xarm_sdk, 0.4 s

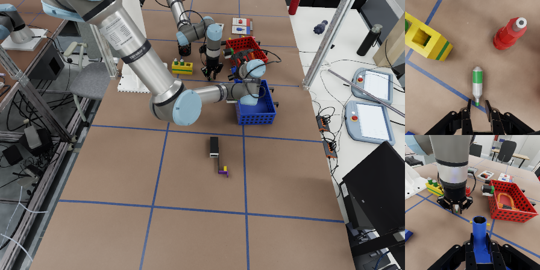R 545 -94 134, -18 67 -72, 90 41 15, 29. L 413 4 20, 0 0 -100, 87 50 0, 35. Camera 416 -1124 1014, -3 58 -82, 100 6 1
right.set_servo_cartesian([544.6, -94.2, 134.1, 167.9, -42.5, 122.8])
right.set_gripper_position(285)
left.set_servo_cartesian([412.7, 4.2, 20.3, -179.9, 0.1, 119.9])
left.set_gripper_position(343)

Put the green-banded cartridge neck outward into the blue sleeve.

right.set_servo_cartesian([544.9, -94.4, 134.3, 167.9, -42.5, 122.9])
right.set_gripper_position(0)
left.set_servo_cartesian([410.6, 3.6, 15.0, -179.8, 0.0, 119.7])
left.set_gripper_position(345)
